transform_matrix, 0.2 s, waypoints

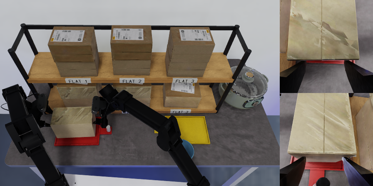R 331 192 132, 2 66 -75, 99 8 9, 65. L 308 404 136, 12 -48 -87, -99 -9 -9, 65. Camera -246 -16 1084, 61 -1 -79, 2 -100 2
right matrix: -0.116 0.993 0.016 0.331 0.751 0.078 0.656 0.192 0.650 0.088 -0.754 0.132; gripper: 0.065
left matrix: 0.031 -0.992 0.123 0.308 -0.876 -0.086 -0.475 0.404 0.482 -0.093 -0.871 0.136; gripper: 0.065

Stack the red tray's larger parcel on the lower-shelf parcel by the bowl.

right matrix: -0.211 0.978 -0.001 0.316 0.652 0.141 0.745 0.196 0.728 0.156 -0.667 0.170; gripper: 0.066
left matrix: -0.007 -0.981 0.193 0.312 -0.801 -0.111 -0.588 0.354 0.599 -0.159 -0.785 0.167; gripper: 0.066
